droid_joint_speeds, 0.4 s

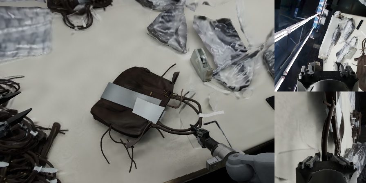R joints -151 -15 54 119 -1 -26 30, 432 -285 97, 83 26 -49, 48 11 87, 19. L joints -26 23 44 -112 -51 -38 51, 376 283 595, 51 -86 -8, -32 -11 -94, 54. Camera 95 44 1008, 54 -9 -83, -16 -99 0

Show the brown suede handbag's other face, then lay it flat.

[-0.32, -0.21, 0.11, -0.25, 0.23, 0.19, 0.19, 1.00, 0.00, 0.00, 0.00, 0.00, 0.00, 0.00, 0.00, 0.46]
